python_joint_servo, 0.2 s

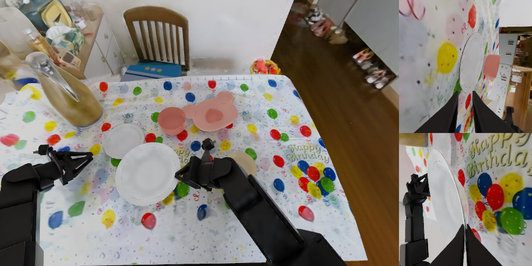R joints 3 4 36 -103 -63 -32 54, 376 84 91, 14 80 -58, -10 -57 -82, 2. L joints -6 -21 28 71 85 -6 -72, 449 395 50, 64 -61 -47, 33 -34 88, 18. Torso joints 40. Base. Camera 219 23 605, 51 0 -86, 1 -100 0
right.servo_j([0.046, 0.068, 0.627, -1.800, -1.105, -0.566, 0.946])
right.gripper.move(0.002)
left.servo_j([-0.103, -0.375, 0.485, 1.247, 1.477, -0.102, -1.254])
left.gripper.move(0.018)
torso.move(0.040)
base.move(0.000, 0.000, 0.000)

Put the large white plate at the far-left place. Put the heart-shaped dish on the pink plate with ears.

right.servo_j([0.050, 0.037, 0.664, -1.716, -1.100, -0.500, 0.898])
right.gripper.move(0.000)
left.servo_j([-0.103, -0.397, 0.453, 1.209, 1.486, -0.114, -1.237])
left.gripper.move(0.019)
